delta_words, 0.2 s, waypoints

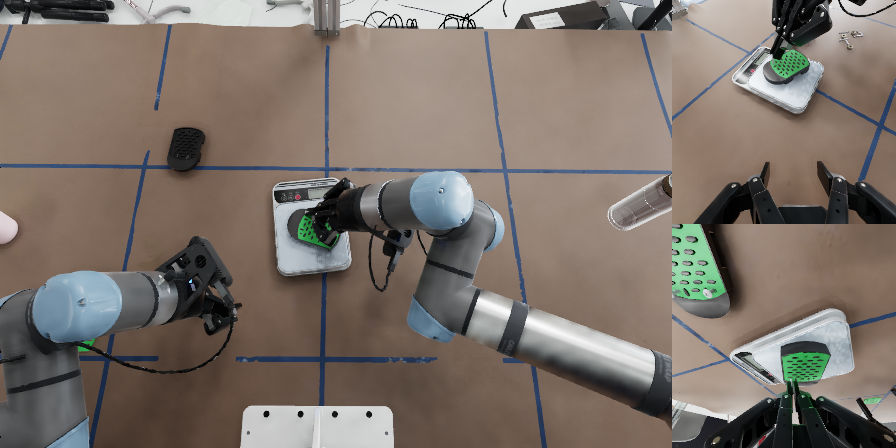R -36 710 272, -61 76 23, -35 -1 -94, 6. L -193 730 128, 30 93 22, 58 0 -81, 71. Camera 786, 1 94 33, 100 -1 0

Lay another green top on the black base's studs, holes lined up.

R down 3 close 4 L right 0 tipaway 0 close 1
